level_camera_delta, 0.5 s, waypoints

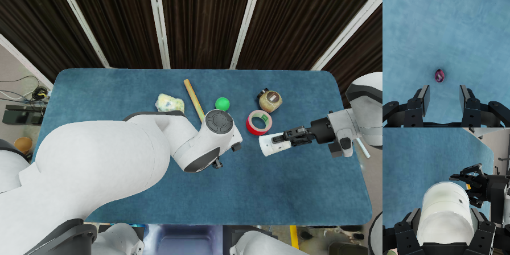R 295 665 204, -81 58 -10, -58 -81 -3, 60. L 73 785 185, 2 100 -3, 38 -3 -92, 38. Camera 871, 0 93 36, 100 0 0

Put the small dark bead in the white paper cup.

R496476510507499511499 L499500507503500502501
